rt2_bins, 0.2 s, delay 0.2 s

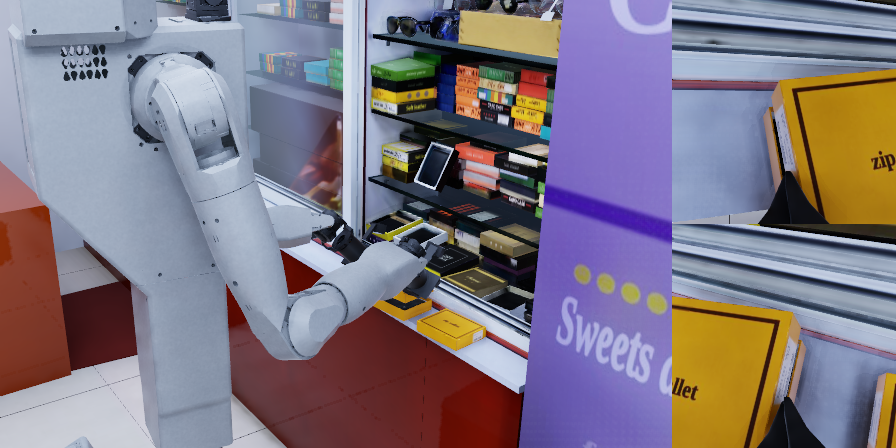R 614 31 67, 50 46 -73, 45 -86 -23, 0. L 574 166 68, 67 -14 -73, 7 -97 24, 0. Base. Camera -338 -1432 883, 41 84 -34, 90 -44 0

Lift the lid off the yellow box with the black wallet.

0 130 130 129 126 126 125 255 128 136 128 130 129 129 255 128 128 128
